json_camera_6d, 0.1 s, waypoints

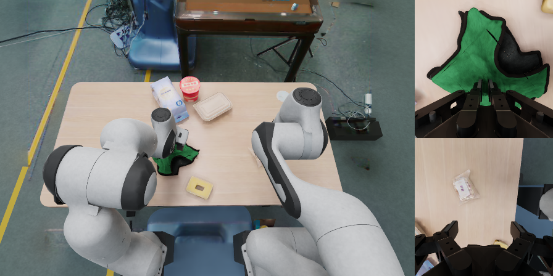R 243 37 877, 0 43 90, 3 90 -43, 85. L -171 52 1137, -2 41 91, -25 88 -41, 10. Camera 1105, 2 -42 -91
{"right": {"position": [0.243, 0.037, 0.877], "rotation": [1.000, -0.022, 0.014, 0.026, 0.904, -0.426], "gripper": 0.085}, "left": {"position": [-0.171, 0.052, 1.137], "rotation": [0.969, 0.233, -0.080, -0.245, 0.880, -0.406], "gripper": 0.010}}

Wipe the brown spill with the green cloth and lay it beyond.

{"right": {"position": [0.243, 0.037, 0.877], "rotation": [1.000, -0.022, 0.014, 0.026, 0.904, -0.426], "gripper": 0.085}, "left": {"position": [-0.133, 0.070, 1.149], "rotation": [0.978, 0.197, -0.073, -0.209, 0.884, -0.419], "gripper": 0.000}}
